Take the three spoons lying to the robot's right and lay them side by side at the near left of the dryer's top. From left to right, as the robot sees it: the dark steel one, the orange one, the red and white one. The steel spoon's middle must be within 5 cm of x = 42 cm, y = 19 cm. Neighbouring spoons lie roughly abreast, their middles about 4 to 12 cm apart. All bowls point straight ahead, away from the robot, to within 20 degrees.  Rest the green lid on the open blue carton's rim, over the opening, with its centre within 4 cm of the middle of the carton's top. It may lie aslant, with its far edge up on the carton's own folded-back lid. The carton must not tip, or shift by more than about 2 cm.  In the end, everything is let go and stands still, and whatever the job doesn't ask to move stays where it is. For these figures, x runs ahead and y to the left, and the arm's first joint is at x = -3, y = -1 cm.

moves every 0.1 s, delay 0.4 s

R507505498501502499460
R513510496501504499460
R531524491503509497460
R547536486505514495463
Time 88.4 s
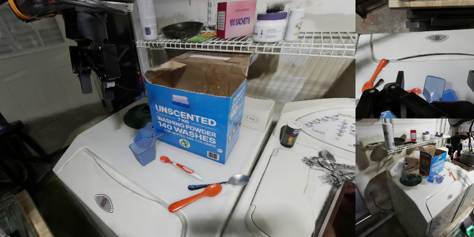C534 R455547341492597478422508562083e368475282

R560547482505518494473
R566552479505520494482
R568553479505521494491
R568553480506522494500
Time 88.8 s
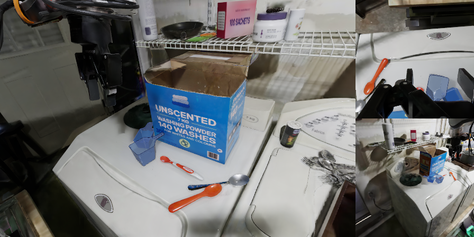C534 R460551340492598481426507567052e370475284

R567552482506522494500
R567552484507522495500
R565553485507521496500
R564554486507520496500
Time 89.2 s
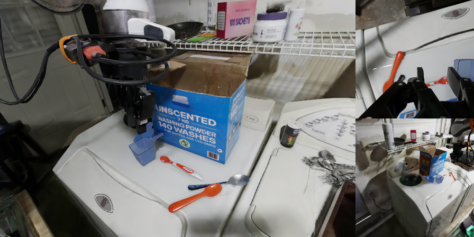C534 R480567332495599488441507581034e378474289

R556557489505517497500
R549560492504514498500
R535555496503509499500
R525549499502505499500
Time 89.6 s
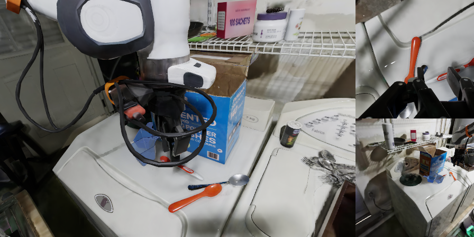C534 R497583326498600497459502591034e391475296

R517535501
R512522501
R510510501
R509502501
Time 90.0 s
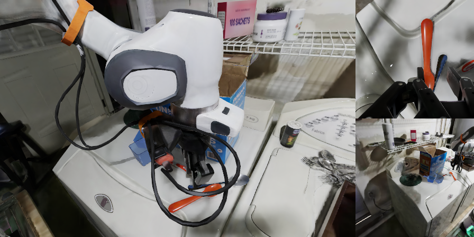C534 R506601323499600500471500596034e403479303

R508498502
R508497501
R507497501
R506498501
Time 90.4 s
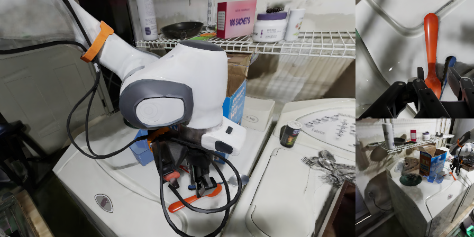C534 R507607323499600499472500596034e408481306

R504500500
R502501501
R501502501
hold
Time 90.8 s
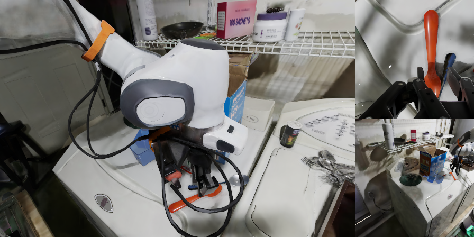C534 R509606324500600501471499596034e408481306

hold
hold
hold
hold
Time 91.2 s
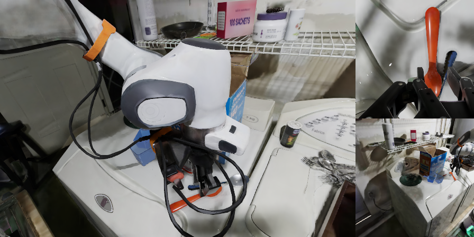C534 R510606323500600501471499596034e408481306

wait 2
R497501499
R494502498
R493503498500499500500
R490504497
R488505497500498500500
R487505496
R486504496500498499500
R486504496500497499500
R485502496
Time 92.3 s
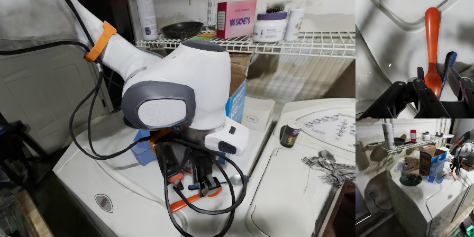C534 R509607323500600501470499596034e408481306

R484501496
R483500496500497500500
R483499496
R483499495500497499500
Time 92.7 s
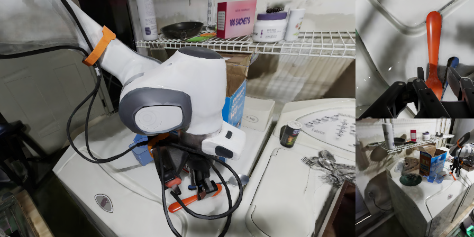C534 R507610323500600501469499595034e408481306

R483500495500497499500
R483499495500497499500
R484501495
R485501495
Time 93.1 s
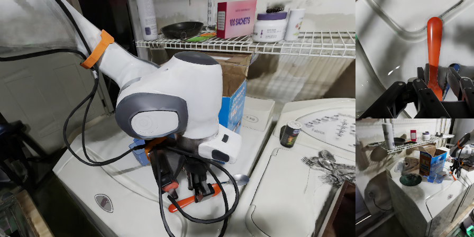C534 R505611322499600501468499595034e408481306

R486502496
R487503496
R489504497
R490504497
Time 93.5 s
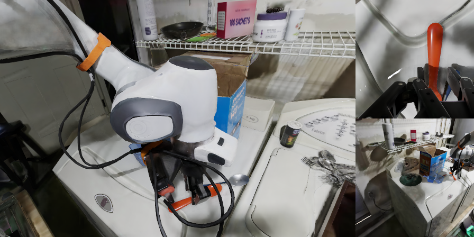C534 R503613322499600501467499594034e407481305

R491505498
R492506498
R493507498
R494508498
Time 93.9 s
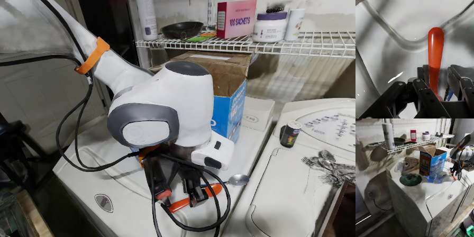C534 R502614322500600501466499594034e407481305

R495509498
R495509498
R495509499
R495509499
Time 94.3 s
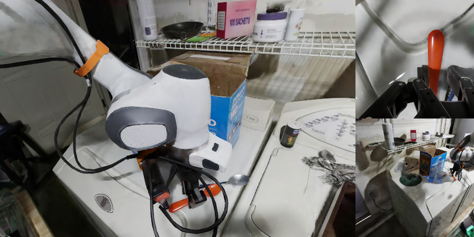C534 R501616321500600501466499594034e408481306

R495508499
R500500500
hold
hold
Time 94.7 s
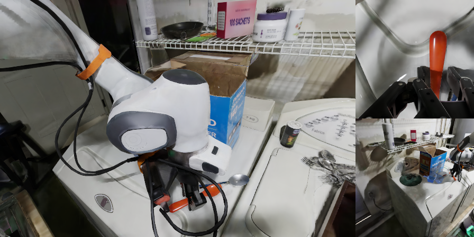C534 R501618321500600500466500594034e408481306

hold
hold
R500499500
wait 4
R496499499500500500466
R493499499500500501466
R493499499500500501469
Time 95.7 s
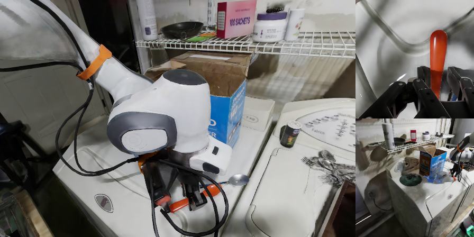C534 R502617321500600501465500594034e408481306

R492500498500500501479
R492500498500500501483
R492500498500500501483
R492500498500500501483
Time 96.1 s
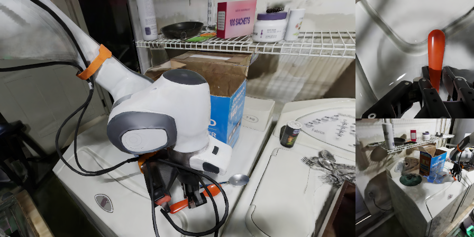C534 R502617321500600501465499594017e408481306

R492500498
R492500498
R493500498
R493500499
R495501499
R497500499
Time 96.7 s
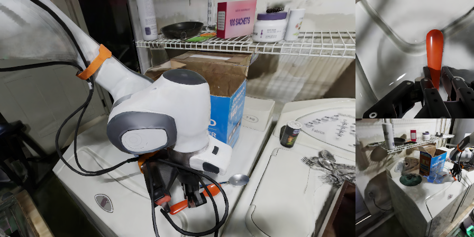C534 R502617321500600501465499594017e408481306

hold
hold
hold
hold
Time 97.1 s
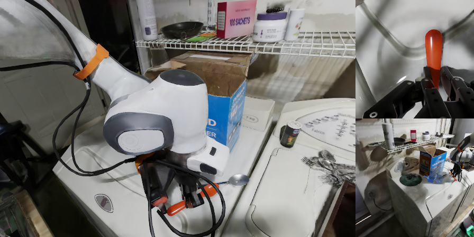C534 R500617321500600501466499594016e407481305

R500494500
R500487500
R500466500
R502446500
R499425504500500499490
R495412508500500498488
R475423521500498498500
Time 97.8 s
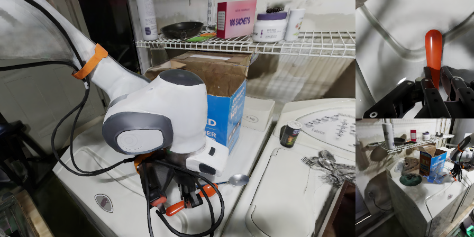C534 R499617321499600501465499594016e406480305

R456440534500495498500
R500500500500500500500
R500500500500500500500
R511508490
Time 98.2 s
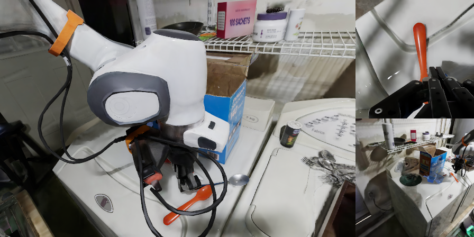C534 R497596322498600501461499592000e396476298

R512502497
R511499503
R511498503
R511498503
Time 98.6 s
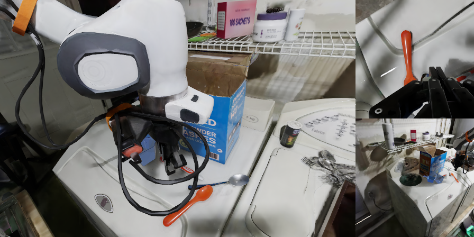C534 R491592324497600501459498591000e389475294

R515502502500500498534
R519507501500499498534
R528519497500497497531
R536530494500496497522
R538535493500496497513
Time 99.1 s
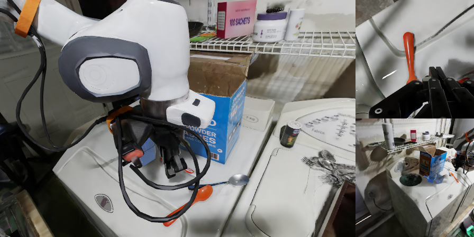C534 R492592324497600501459498591003e390475295

R538535493500496497505
R532528495500497498500
R526520497
R519510499
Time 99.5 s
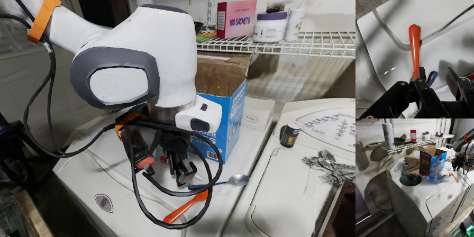C534 R497597322499600501456499590034e395476298

R514504501
R511501502
R510500502
R509500502
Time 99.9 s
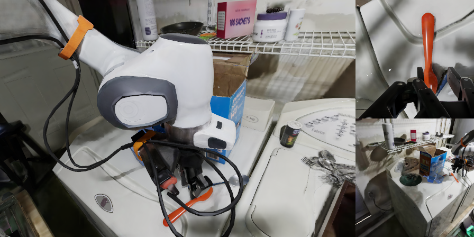C534 R503605320500600499453500588034e402478302

R508500501
R507501501
R505502500
R503502500
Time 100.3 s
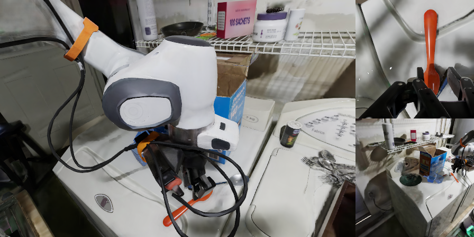C534 R504605321500600499453501588034e403479303

hold
hold
hold
hold
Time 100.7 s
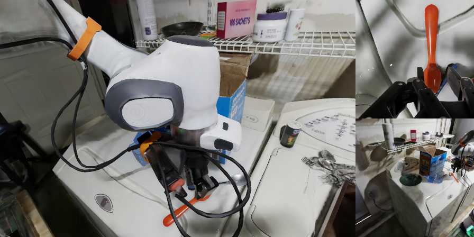C534 R506605321501600501453500588034e404479303

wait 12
R498502500500499500500
R496504500
R496506499500498500500
R494508499
R494510499500497500500
R494510499
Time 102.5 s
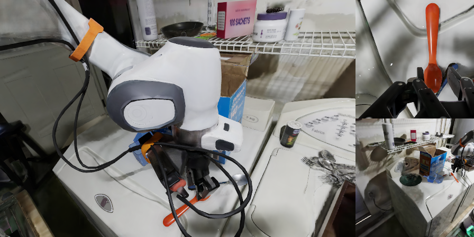C534 R506605321501600500453500588034e404479303

R494511499
R494512499500498501500
R495512500
R496513500
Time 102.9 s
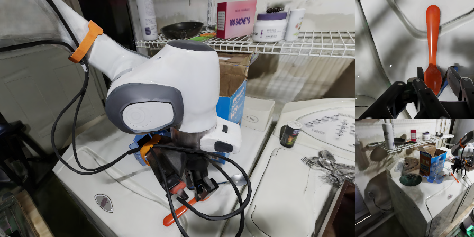C534 R505606320501600500451500587034e404479303

R497513500500498500500
R497513500
R497514500
R497514500
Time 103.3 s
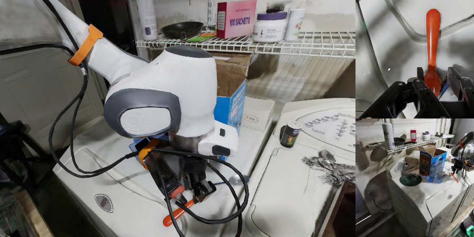C534 R504608320500600501450500586034e405479304

R498513500
R498514500
R499514501
R499513501
